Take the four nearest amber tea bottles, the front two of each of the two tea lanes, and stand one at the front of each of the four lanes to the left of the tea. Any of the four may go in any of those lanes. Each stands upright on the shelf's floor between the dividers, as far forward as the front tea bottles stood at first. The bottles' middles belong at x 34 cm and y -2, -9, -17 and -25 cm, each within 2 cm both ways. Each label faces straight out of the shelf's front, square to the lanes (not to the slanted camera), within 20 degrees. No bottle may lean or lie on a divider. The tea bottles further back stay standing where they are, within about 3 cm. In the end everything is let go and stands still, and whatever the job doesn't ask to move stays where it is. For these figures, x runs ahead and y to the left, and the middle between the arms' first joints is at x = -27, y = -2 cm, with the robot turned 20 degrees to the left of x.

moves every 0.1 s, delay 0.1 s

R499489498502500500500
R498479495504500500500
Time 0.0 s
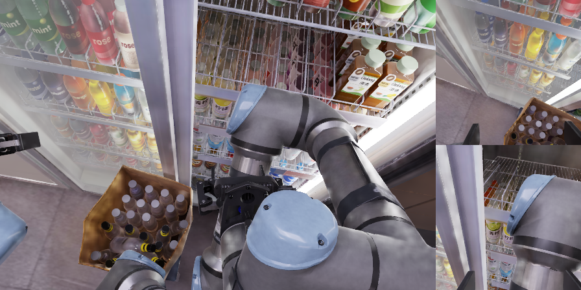C566 R518638298502556583599490503087 L411640308491587549598498520088

R500468494505503501500
R501461493505506502500
R501464497505508502500
R501468501504510502500
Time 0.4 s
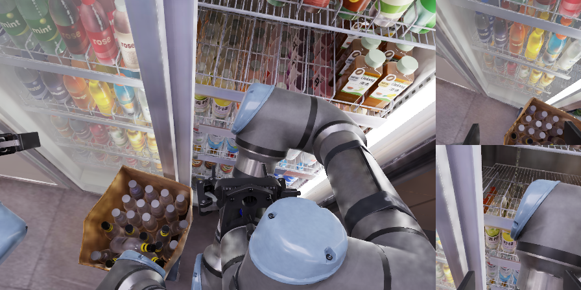C566 R518632297504553585600491501087 L411640308491587549598498520088

R499474507504510502500
R497478511504511502500
R497480514506512501500
R497481516507514501500
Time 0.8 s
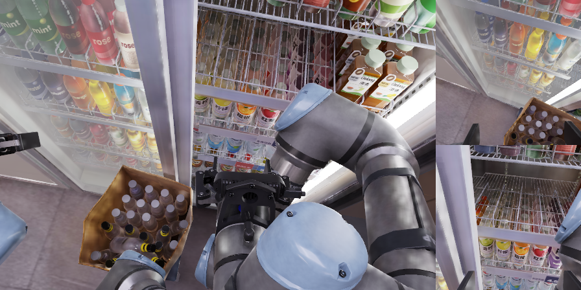C566 R519625298510550586599493492087 L411640308491587549598498520088

R499479519510518500500
R501478522513521500500
R502482523512520500500
R503486525510517500500
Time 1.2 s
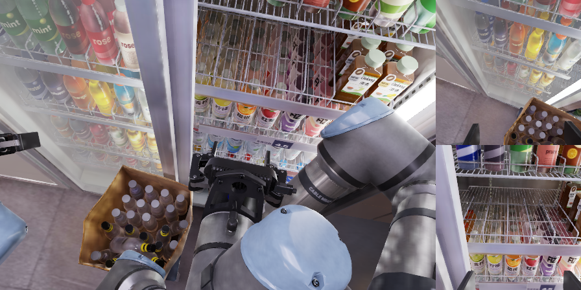C566 R518620302522543587597495478087 L411640308491587549598498520088

R503491525508515500500
R504494524506512500500
R504497524505510500500
R505499524504509500500
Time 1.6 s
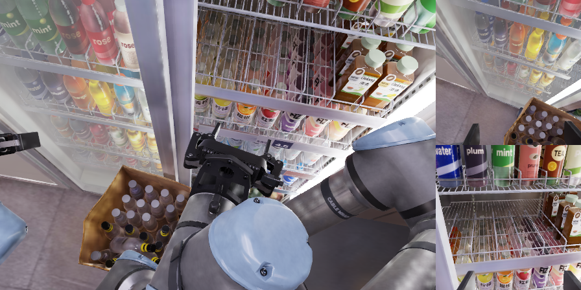C566 R519618308534537587594497465087 L411640308491587549598498520088

R505500524504508500500
R505502524503507500500
R505502523503507500500
R505503523502506500467
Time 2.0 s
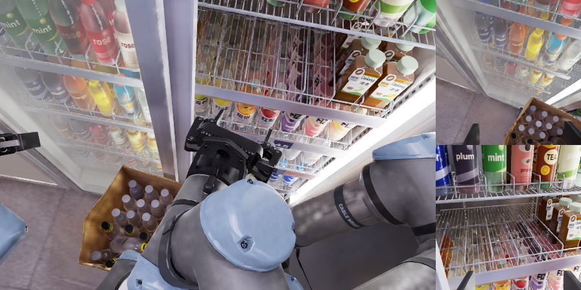C566 R521618314540534585591498458087 L411640308491587549598498520088

R505503523502505500467
R505504523502505500467
R505504523502505500490
R505505523502505500477
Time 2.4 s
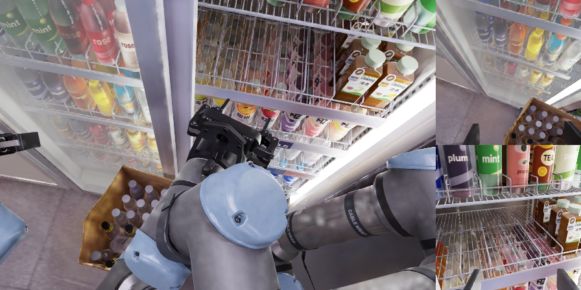C566 R522618320544533584589499454069 L411640308491587549598498520088

R505505523501504500494
R506505523501504500500
R506505523501504500500
R507505523501504500500
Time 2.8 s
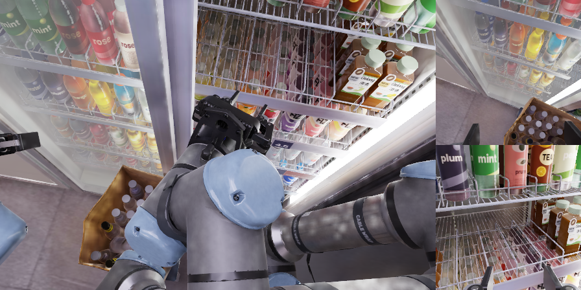C566 R523619325547532582587500451054 L411640308491587549598498520088

R507505523501504500500
R507505523501503500500
R506505523501503500500
R506505523501503500500
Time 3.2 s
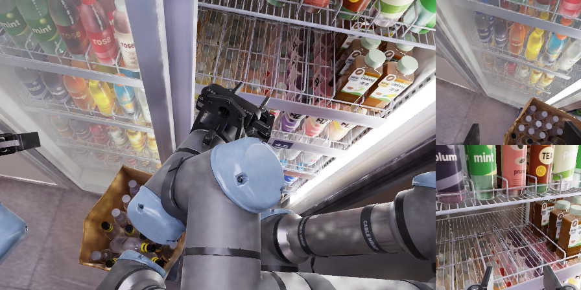C566 R525621331549532581585501448054 L411640308491587549598498520088

R506505523501503500500
R506505523501503500500
R506506523
R506506523501503499500
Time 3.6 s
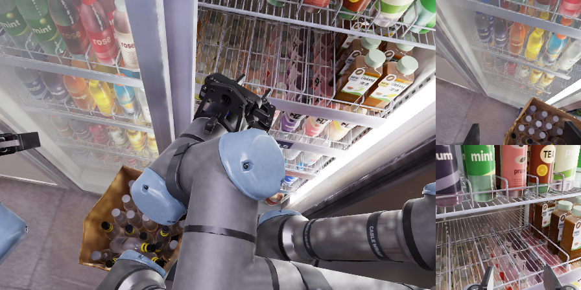C566 R527622336551531580584501446054 L411640308491587549598498520088

R506506523
R506506523500503499500
R506506523
R506506523500503499500
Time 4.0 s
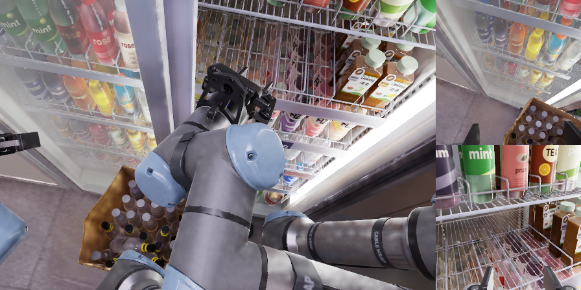C566 R528623341553531579583501444054 L411640308491587549598498520088

R506506523
R506506523
R506506523501502500500
R506506523
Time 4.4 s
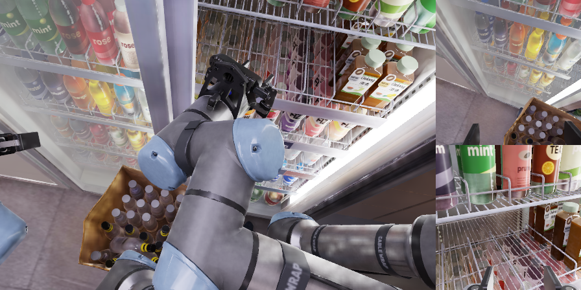C566 R530625347555530578582501442054 L411640308491587549598498520088

R506506523501502500500
R506506524
R506507524
R507507524500501499500
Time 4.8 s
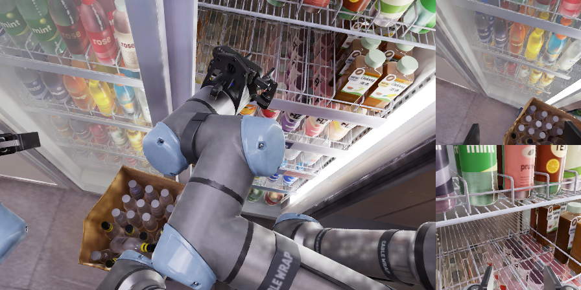C566 R531626352556530577581501441054 L411640308491587549598498520088

R507506523
R506506523
R504505523501500499500
R503505524
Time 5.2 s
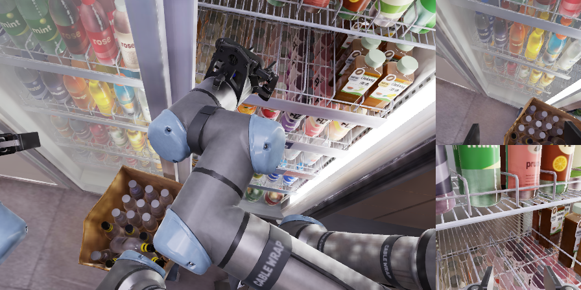C566 R533628358556530577581501441054 L411640308491587549598498520088

R503505524501499499500
R502505524501498499500
R502505524501497499500
R502505523502495498500
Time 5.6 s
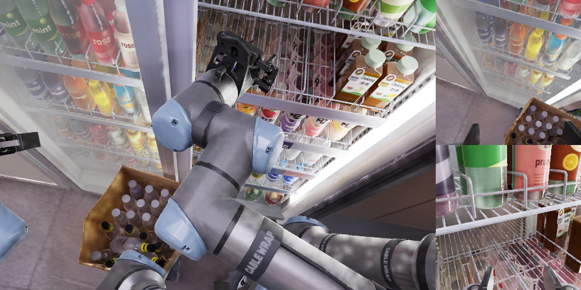C566 R533629364556529578581501441054 L411640308491587549598498520088

R502505521503493498500
R502503517503491497500
R503501514504489497500
R504500510504489497500
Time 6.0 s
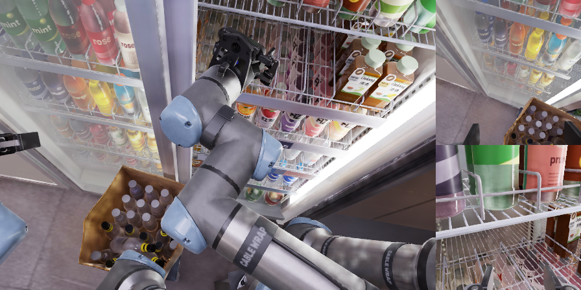C566 R534630369552527581584501446054 L411640308491587549598498520088

R505499507505488497500
R509498504505489497500
R513498502506489497500
R517499499506490497500
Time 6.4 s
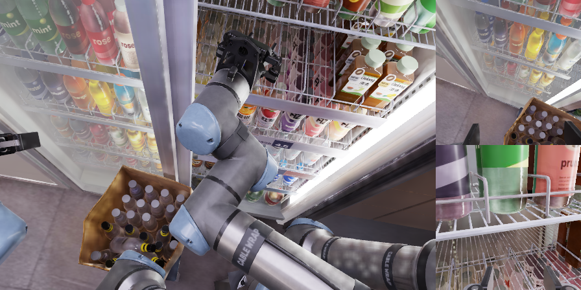C566 R534630371544523587589501455054 L411640308491587549598498520088

R520499497506491497500
R522499496505492497500
R524500495505493498500
R524500495505493498500
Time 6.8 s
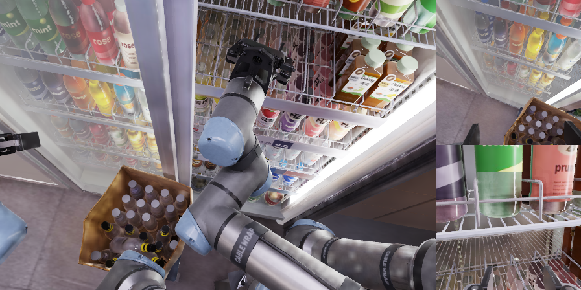C566 R539629370537517591592501462054 L411640308491587549598498520088

R524500495505494498500
R523500496505494498500
R523500496505495498500
R523501496505495498500
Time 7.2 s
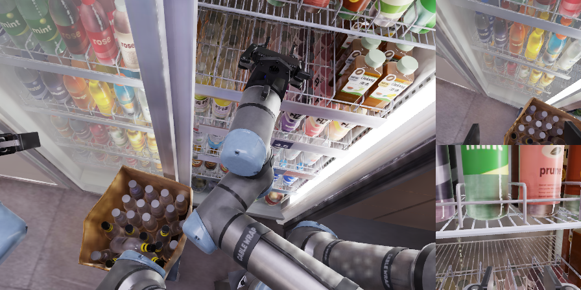C566 R545629369533513594594501467054 L411640308491587549598498520088

R524501496504495498500
R524501496504495498500
R524501496504496498500
R523500496504496498500
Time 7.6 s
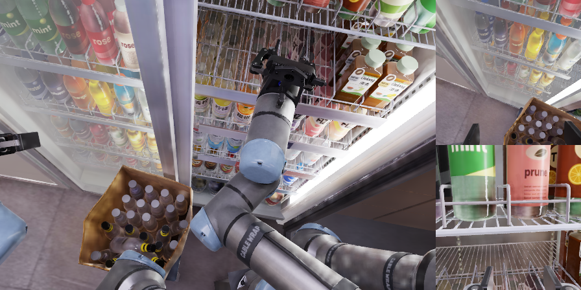C566 R550629368529509595596501471054 L411640308491587549598498520088

R524500495504496499500
R523500495504496499500
R524500494504496499500
R524499494504497499500
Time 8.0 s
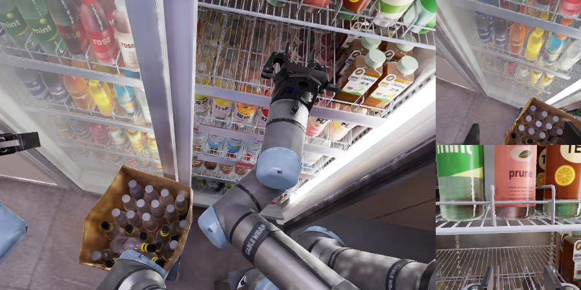C566 R556630367526506596597501474054 L411640308491587549598498520088

R524499493504497499500
R524499494503497499500
R524499493503497499500
R524499492503497499500
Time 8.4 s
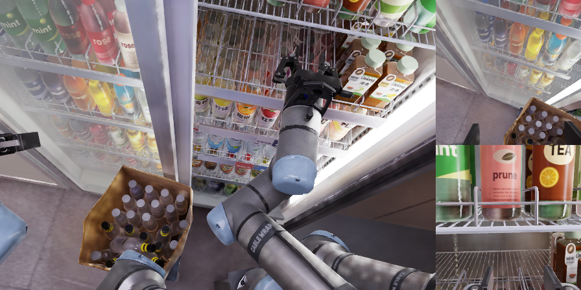C566 R561630366523503597597501477054 L411640308491587549598498520088

R524498491503497500500
R524498491503498500500
R523498491502498500500
R523498491502498500500
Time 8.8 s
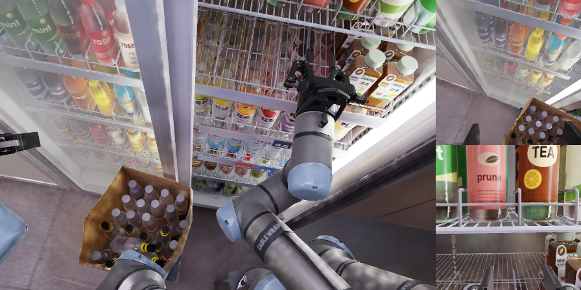C566 R567630364521501598598501479054 L411640308491587549598498520088

R522499490
R522499490502498499500
R522499489
R523499489
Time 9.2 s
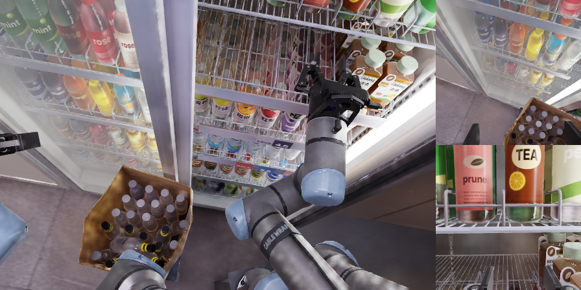C566 R572629362519499598598501481054 L411640308491587549598498520088

R523499488501498500500
R522499489
R522499488
R521499488
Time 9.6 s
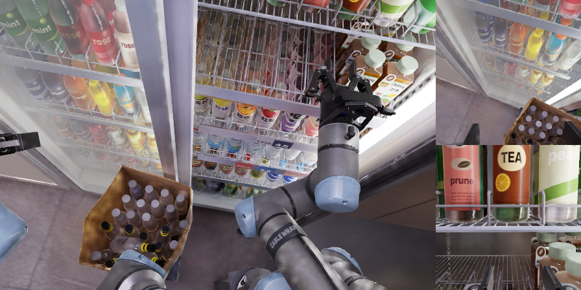C566 R578629359518498598598500482054 L411640308491587549598498520088

R521500487
R521500487
R521500486
R521500486500499500500
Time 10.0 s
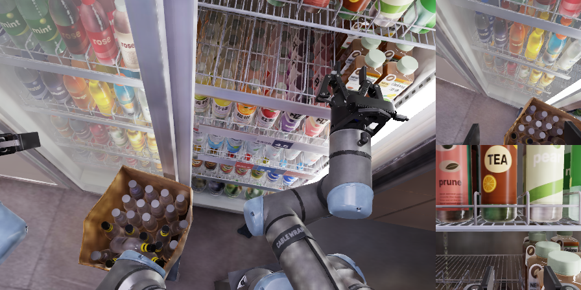C566 R583629356517498598598501483054 L411640308491587549598498520088

R516499490
R514499490
R513499490
R513500490499499500500
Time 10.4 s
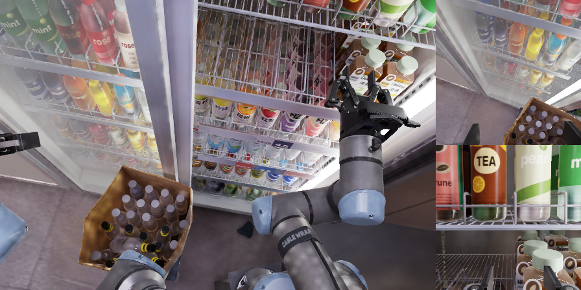C566 R587629354517498599599501483054 L411640308491587549598498520088

R513500489
R512500490
R511500490
R510500491
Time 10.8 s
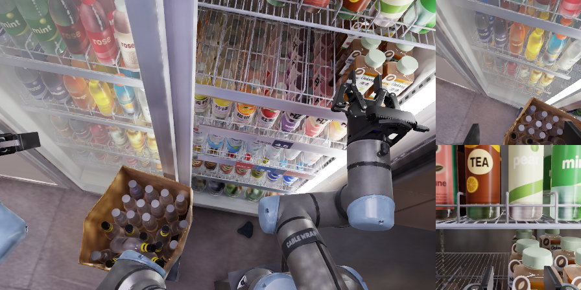C566 R590629351516499599599500484054 L411640308491587549598498520088

R509500492
R508500493499500500500
R508500494
R507500494
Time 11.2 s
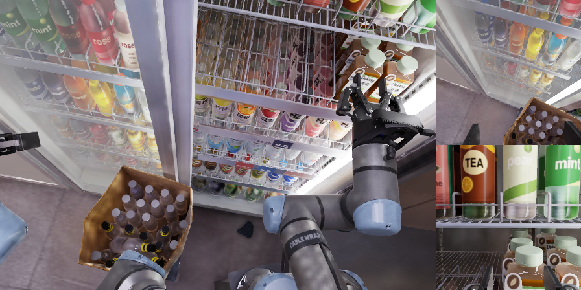C566 R592629349516499599599500484054 L411640308491587549598498520088

R506499495
R505499496
R504498496
R504498496
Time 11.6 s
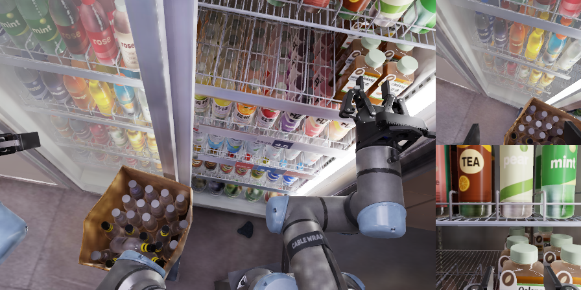C566 R594630348516500599599500484054 L411640308491587549598498520088

R504498496499500501500
R504498497
R504498497
R504498497
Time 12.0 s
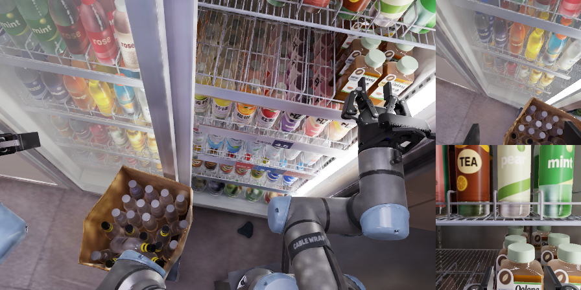C566 R595630347516501599599500484054 L411640308491587549598498520088

R503498497
R503499497
R503499497
R503499497
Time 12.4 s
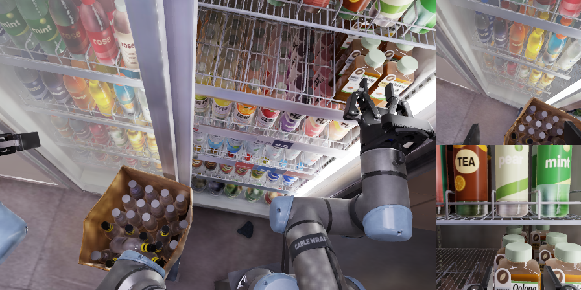C566 R595629347516501599599501484054 L411640308491587549598498520088

R503499497
R503499497
R503499497
R502499498
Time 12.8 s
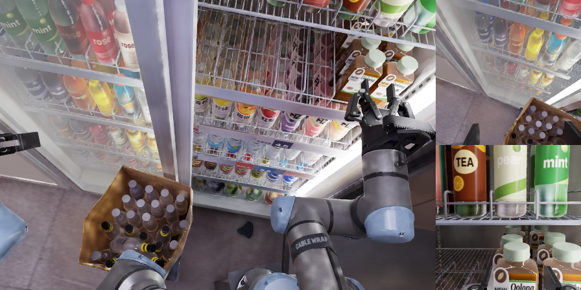C566 R596629346516501599599501484054 L411640308491587549598498520088

R502499498
R501499499
hold
hold
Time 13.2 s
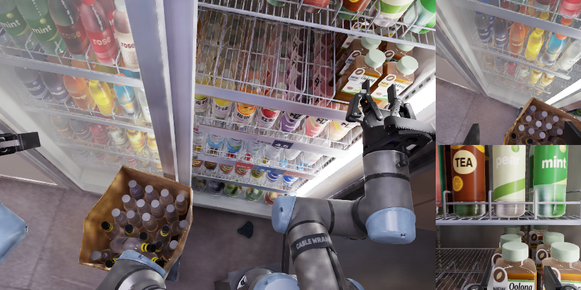C566 R597629346516501599599501484054 L411640308491587549598498520088

hold
R501499505501501500500
R501499511502503499500
R502499517503504499500
R501500522503505499500
R501500524504505499500
R501500524504505499500
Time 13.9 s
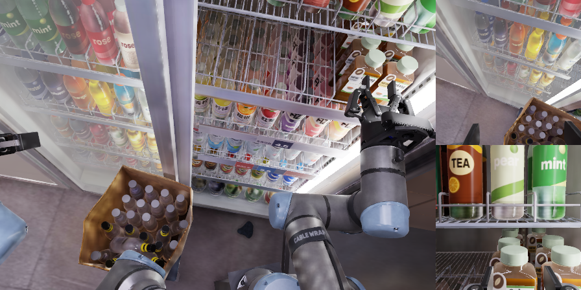C566 R597629349519499598598501481054 L411640308491587549598498520088

R501500519503504499500
R501500518502503500500
R502500517502503500500
R502500517
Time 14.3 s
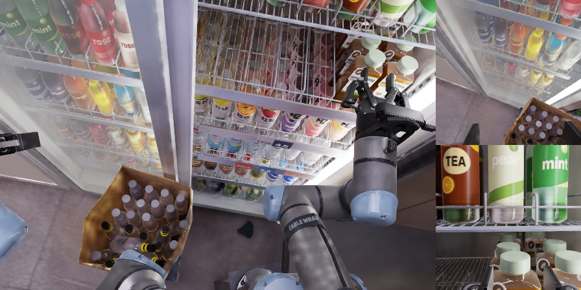C566 R597629354522496597597501478054 L411640308491587549598498520088

R502500516
R502500514
R502500513
R502500512
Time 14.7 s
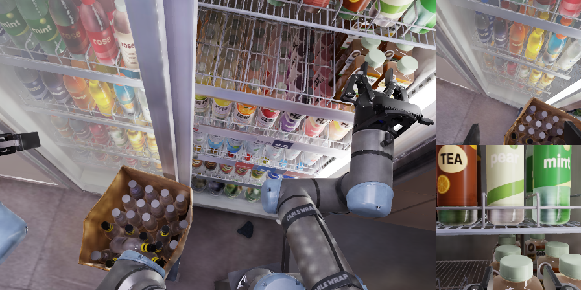C566 R598629358524495597597501476054 L411640308491587549598498520088

R503500511
R502500511
R502500510
R502500509
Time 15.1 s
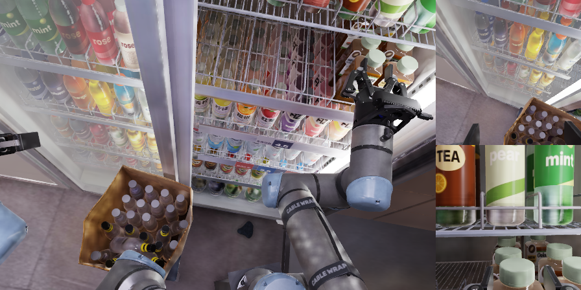C566 R598629360524495597597501476054 L411640308491587549598498520088

R502500508
R502500508
R502500507
R501500506
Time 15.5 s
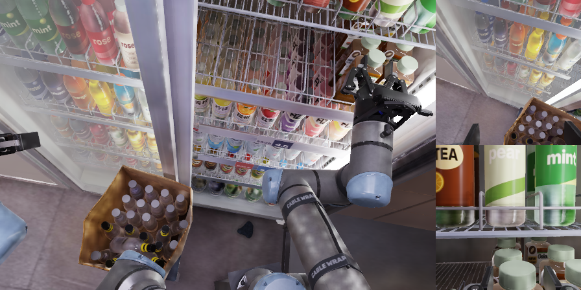C566 R599629362524495597597501476054 L411640308491587549598498520088

R501500506
R501500505
R501500505
R501500505
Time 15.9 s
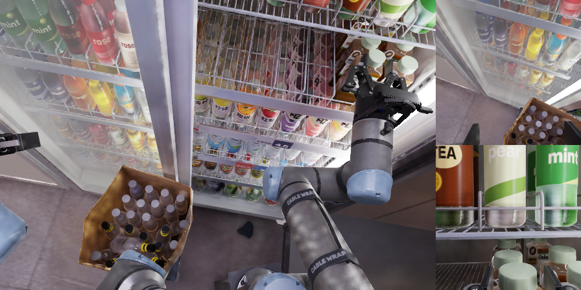C566 R599629363524495597597501476054 L411640308491587549598498520088

R501500505
R501500505
R501500505
R501500505
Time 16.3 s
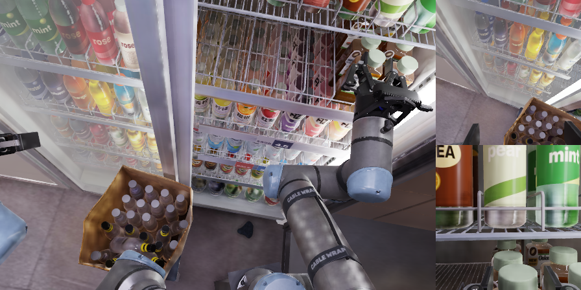C566 R599629364524495597597501476054 L411640308491587549598498520088

R501500505
R501500504500501500460
R501500504500501500460
R501500503500501500460
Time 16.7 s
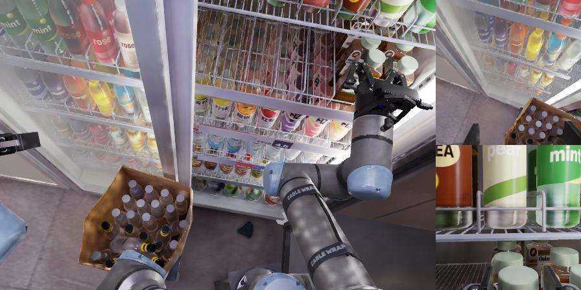C566 R600629365524495597597501476054 L411640308491587549598498520088

R500500502
R500500502500500500460
R500500501500500500460
R500500501500500500460
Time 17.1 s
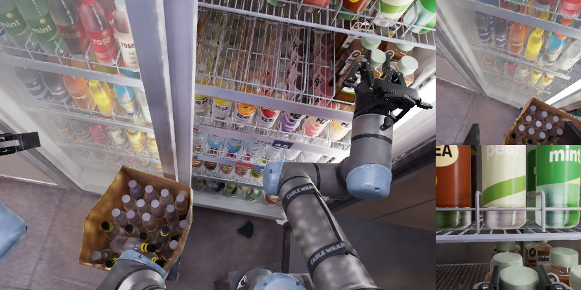C566 R600629365525495597597501475040 L411640308491587549598498520088

R499495499502498499460
R499490496503497499490
R498485493505496499490
R498481490507496498490
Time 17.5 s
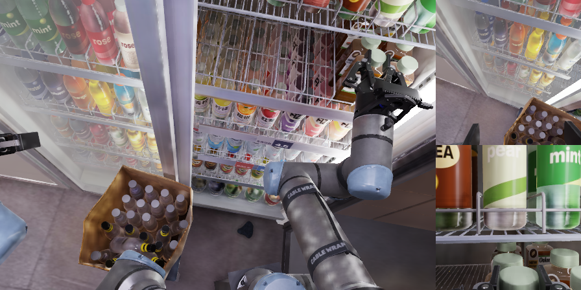C566 R600628365523494597597501477040 L411640308491587549598498520088

R498478489508496498490
R498476488509497498490
R498471489507498499490
R498468491506499499490
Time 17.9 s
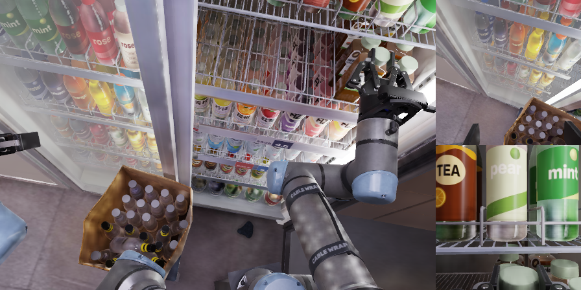C566 R599624363520488597598501480040 L411640308491587549598498520088

R498465492504499499490
R499464492
R499471494
R500479495
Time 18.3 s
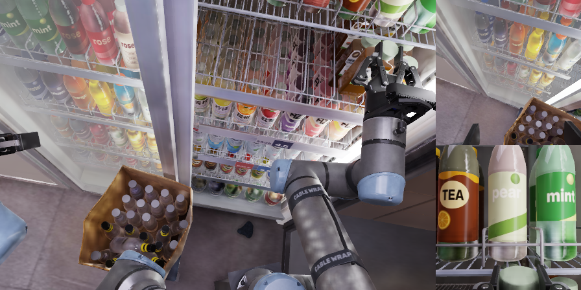C566 R599616361519485597598501481040 L411640308491587549598498520088

R500487497
R500493498
R500495499
R500497499
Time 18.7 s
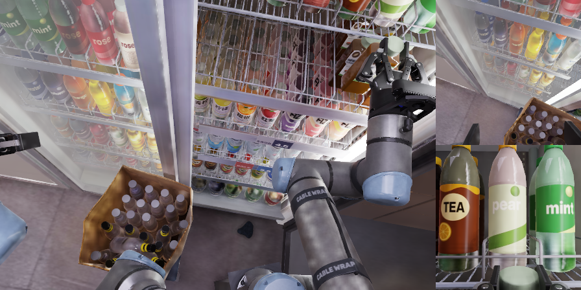C566 R599613360519485597598501481040 L411640308491587549598498520088

R500497499
R500497499
R494497500
R488497501
R482498502
R478499502
R477499502
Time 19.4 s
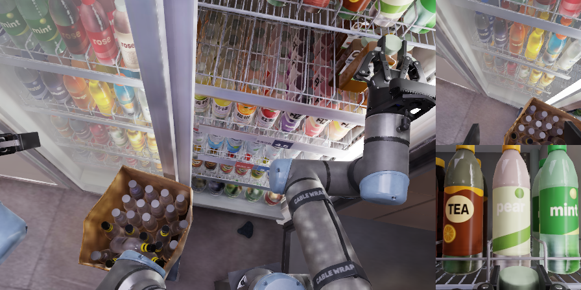C566 R596613361519484597598501481040 L411640308491587549598498520088

R476499502
R476499502
R476499502
R476499502
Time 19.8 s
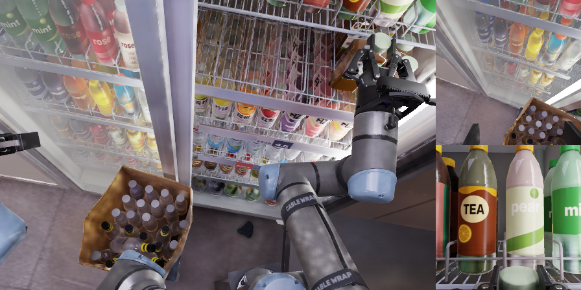C566 R591613361519484597598501481040 L411640308491587549598498520088

R476499502
R476499502
R475499502
R475500503
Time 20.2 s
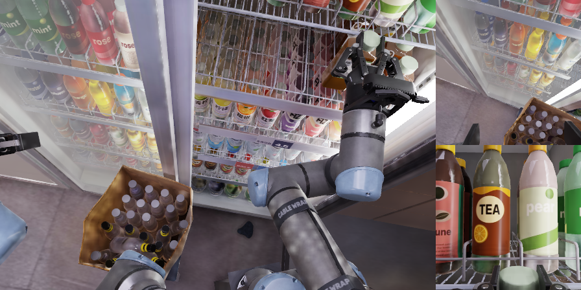C566 R585612362519484597598501481040 L411640308491587549598498520088

R475500503
R475499503
R476499502
R476499502
